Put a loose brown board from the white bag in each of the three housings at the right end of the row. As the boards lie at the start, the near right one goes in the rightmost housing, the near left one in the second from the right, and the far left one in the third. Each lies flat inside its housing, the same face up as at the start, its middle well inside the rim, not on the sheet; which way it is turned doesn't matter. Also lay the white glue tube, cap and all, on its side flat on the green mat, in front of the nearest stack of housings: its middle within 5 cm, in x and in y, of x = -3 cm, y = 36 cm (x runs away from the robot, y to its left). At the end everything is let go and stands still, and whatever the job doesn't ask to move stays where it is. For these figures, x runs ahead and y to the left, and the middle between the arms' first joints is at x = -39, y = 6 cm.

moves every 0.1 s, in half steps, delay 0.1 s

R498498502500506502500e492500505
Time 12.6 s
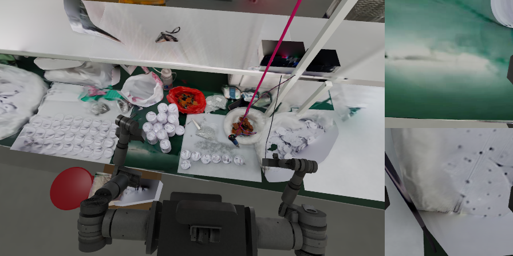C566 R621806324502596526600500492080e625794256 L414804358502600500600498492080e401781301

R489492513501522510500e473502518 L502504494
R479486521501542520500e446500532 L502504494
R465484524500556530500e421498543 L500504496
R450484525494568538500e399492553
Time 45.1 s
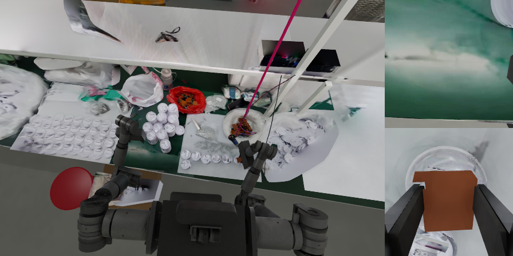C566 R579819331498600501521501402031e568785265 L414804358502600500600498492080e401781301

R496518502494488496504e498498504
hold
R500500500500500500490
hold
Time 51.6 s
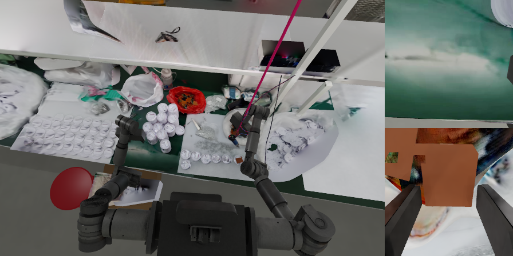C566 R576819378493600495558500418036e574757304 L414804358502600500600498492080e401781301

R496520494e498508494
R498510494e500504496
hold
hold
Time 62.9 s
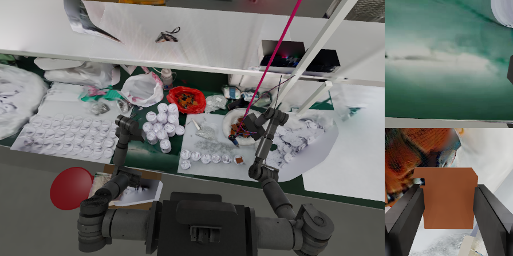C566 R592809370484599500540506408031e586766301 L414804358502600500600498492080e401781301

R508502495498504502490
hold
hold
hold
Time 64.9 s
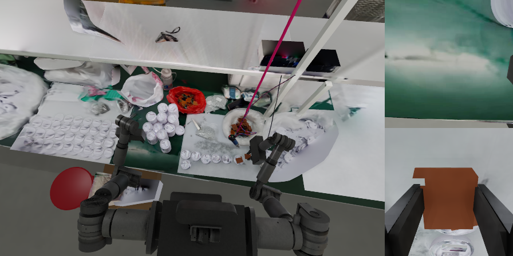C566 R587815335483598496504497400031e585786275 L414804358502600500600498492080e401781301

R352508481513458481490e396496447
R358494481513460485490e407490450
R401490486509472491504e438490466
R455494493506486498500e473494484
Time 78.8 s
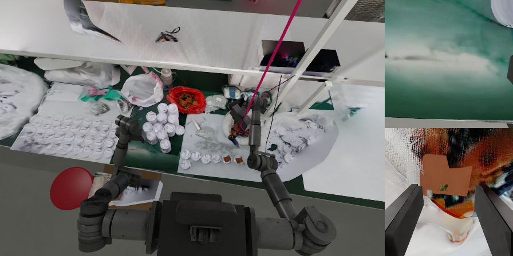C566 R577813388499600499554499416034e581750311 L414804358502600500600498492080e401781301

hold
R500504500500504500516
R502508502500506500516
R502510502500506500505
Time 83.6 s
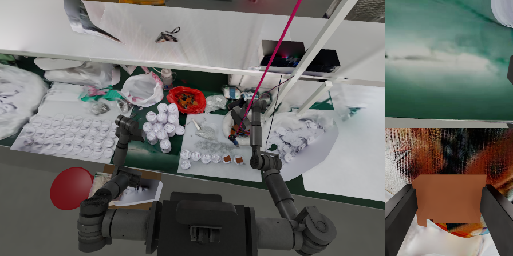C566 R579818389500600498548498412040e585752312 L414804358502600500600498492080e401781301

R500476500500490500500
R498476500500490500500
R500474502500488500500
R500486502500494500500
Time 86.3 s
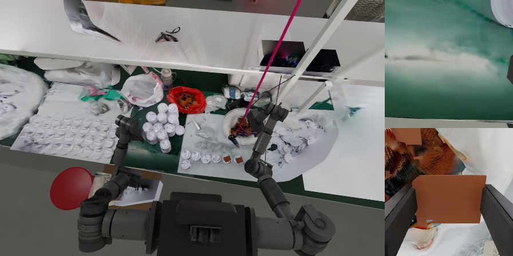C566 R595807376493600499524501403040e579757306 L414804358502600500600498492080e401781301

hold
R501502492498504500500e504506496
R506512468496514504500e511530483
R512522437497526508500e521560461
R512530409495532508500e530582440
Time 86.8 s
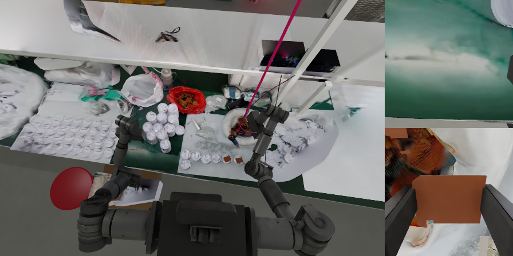C566 R594808370488599498515500401040e581764301 L414804358502600500600498492080e401781301

R504532381490530507500e537594421
R493530364490524505500e542594409
R483528359490516503500e540586403
R479524359488508501500e536572407
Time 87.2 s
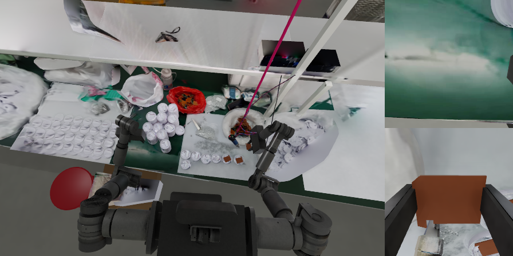C566 R592812343482598495497494400040e588780286 L414804358502600500600498492080e401781301

R482518381490502499500e529552422
R491512426494500498500e519530451
R498508468e509512479
R501502492
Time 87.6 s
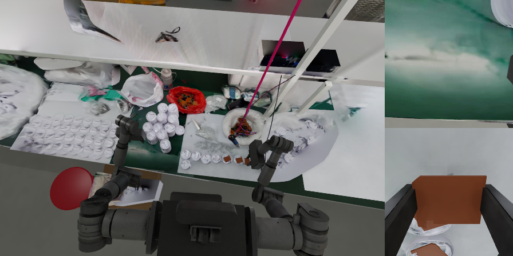C566 R589815327482598490496489401040e592789274 L414804358502600500600498492080e401781301

R500500500
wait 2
R480502503500492498500e488498501
R429508515506470496500e458494499
R367510527514444493500e424488495
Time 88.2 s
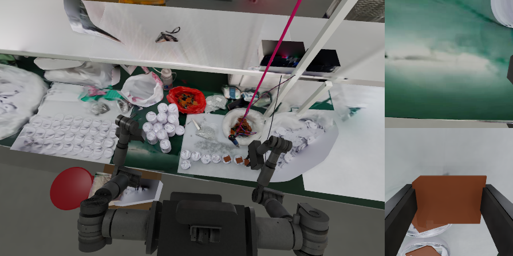C566 R584816327485598490505490401040e588788273 L414804358502600500600498492080e401781301

R323506525517426491500e403482490
R311496518521422491500e399476486
R336486511520434493500e417476485
R388486503514456495500e443482490
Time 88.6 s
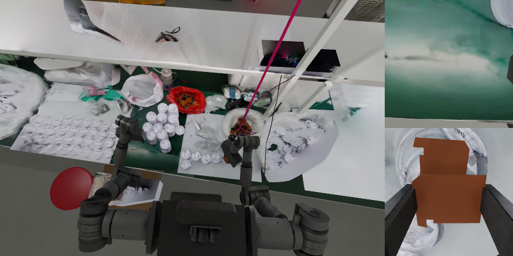C566 R553817332495600498549501413040e574785271 L414804358502600500600498492080e401781301

R452492499506482498500e476492496
R490498499
hold
hold
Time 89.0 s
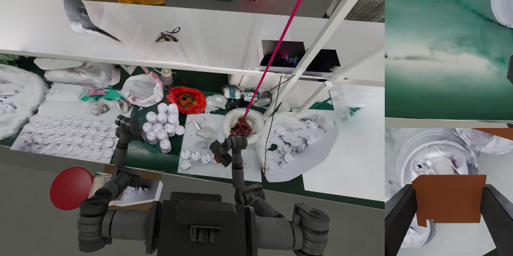C566 R542815332496600501561503421040e567783270 L414804358502600500600498492080e401781301

hold
R499512508500494498500e500498504
R497534520498482494500e501496508
R499536520495478492500e499494510
R499518510498490496500e498496506
hold
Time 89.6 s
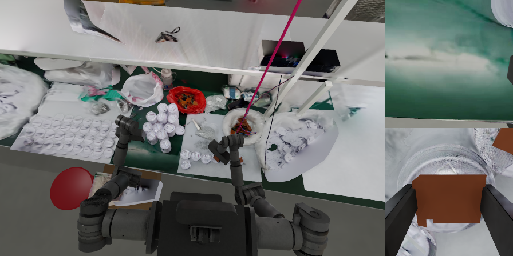C566 R542821335500600499569500428040e568783271 L414804358502600500600498492080e401781301

hold
hold
hold
R500500500500500500514
R500500500500500500505
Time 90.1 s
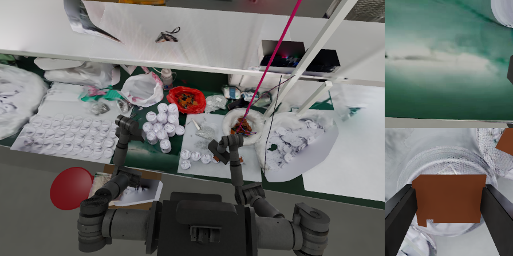C566 R542821335500600499569499428044e568783271 L414804358502600500600498492080e401781301

hold
hold
hold
hold
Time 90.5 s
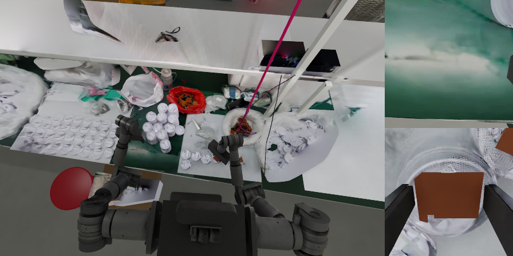C566 R542821335500600499569499428046e568783271 L414804358502600500600498492080e401781301

hold
R500492500 L500492500500500500460
R500484500 L500484500500500500460
R500478502500500500515e524500525 L502478502500500500472
R500478502500500500515e532500530 L502478502500500500489
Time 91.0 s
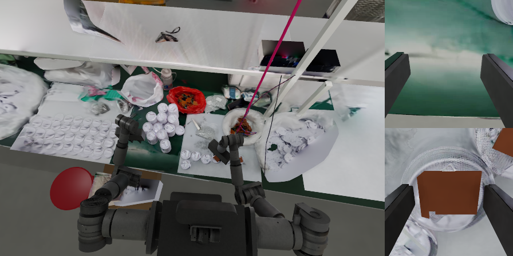C566 R541818335499600499570500428056e568782273 L414802357501600499600499492038e401780303

R508478505 L500476502502500500495e487488513
R504478504 L500478502e483488513
R500478502 L494478502
R500478502e522496525 L500478502
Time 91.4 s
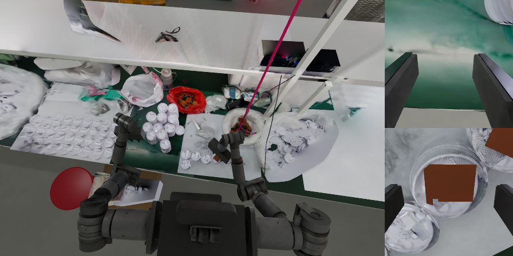C566 R542814336500600499569499428060e571781277 L414798358502600499600498492034e400778305

R498478502e528496528 L500476502
R504478506 L500476502e485484515
R504478504 L502478502e479484515
R500478502 L496478502
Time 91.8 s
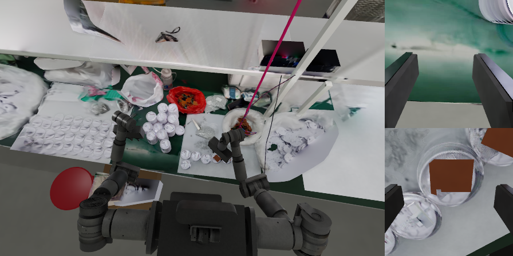C566 R542810336500600499570500428060e574780281 L414793358502600499600498493034e399776308

R500486500e513496515 L498486502
R500496500e515500509 L500496502
R504500504
hold
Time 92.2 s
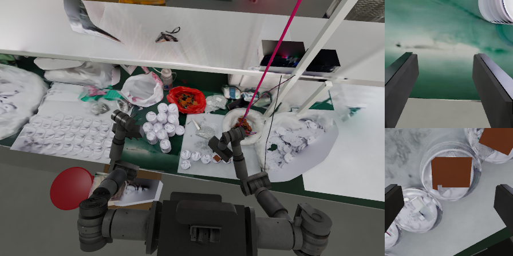C566 R542807336500600500570500428061e575779283 L414791358502600499600498492034e398774309

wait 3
L508500503e504498504
L533504520500500498500e513492511
L567508538500498494500e523484521
L600512552499498492500e534476530
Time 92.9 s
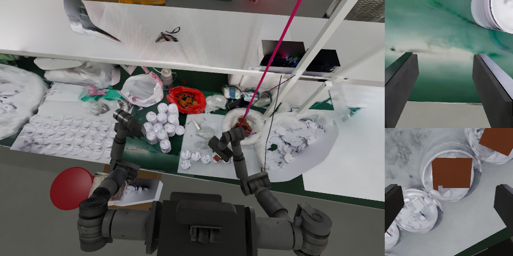C566 R542807336500600500570500428061e575779284 L421792362504600500600496494034e401772312

L626514558500496494500e544468537
L648516561500494494500e553460543
L662520558500494494500e559454544
L668520551500490494500e565446544
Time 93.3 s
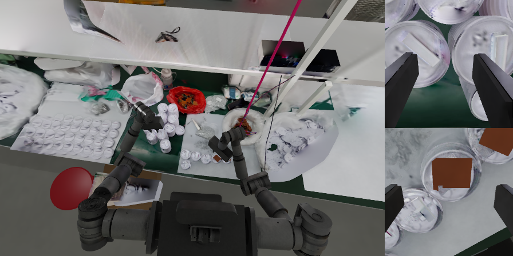C566 R542807336500600500570500428061e575779284 L451796375510600500600490499034e411765319

L671522543500488496500e569440544
L663524536502484498500e571436540
L646524531504482500500e570434534
L628522530506480502500e570432528
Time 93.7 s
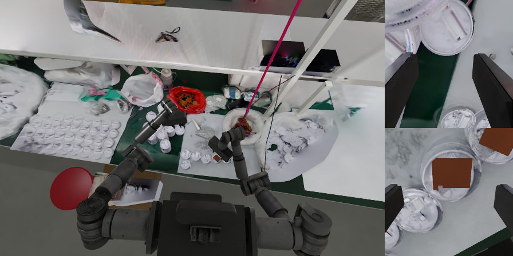C566 R542807336500600500570500428061e575779284 L482801383513599502599487511034e423754326

L606518533508478503500e566432522
L584516535508478503500e559436518
L562510534510480501500e549446511
L546504531510484501500e541456507
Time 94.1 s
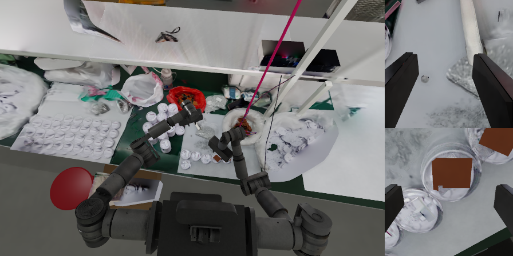C566 R542807336500600500570500428061e575779284 L505806391511599511595486529034e436741331

L530502524508488501500e532466504
L517500515504492502500e520478501
L506498506e510490501
hold
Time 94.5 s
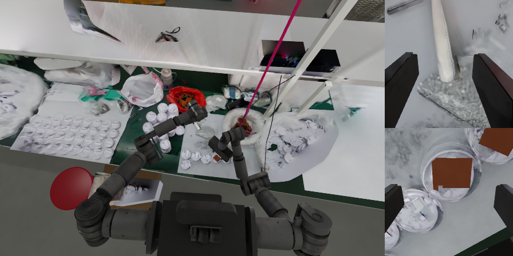C566 R542807336500600500570500428061e575779284 L509807394509599514593486534034e441735331

hold
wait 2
L502522504500496500500e506504498
L503566510502484502500e529504488
L497592514502476506500e545502481
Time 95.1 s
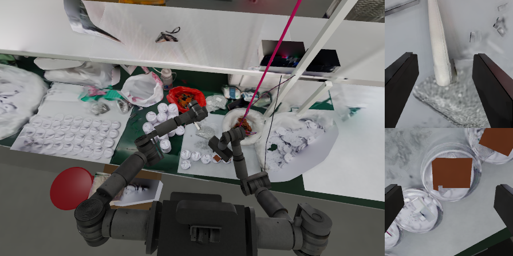C566 R542807336500600500570500428061e575779284 L510812396509598516591486540034e444735331

L491578509503482508500e543500483
L498532500500494504500e519500491
L502506498
hold
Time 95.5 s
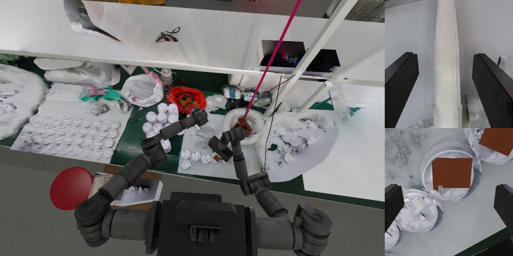C566 R542807336500600500570500428061e575779284 L508823397504598517588489546034e449735328

hold
hold
L500500500500500500472
L500500500500500500472
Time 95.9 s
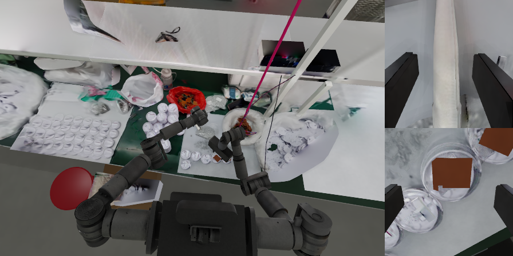C566 R542807336500600500570500428061e575779284 L508822397504598517588489546025e449735328

L498500500500500500490
hold
hold
hold
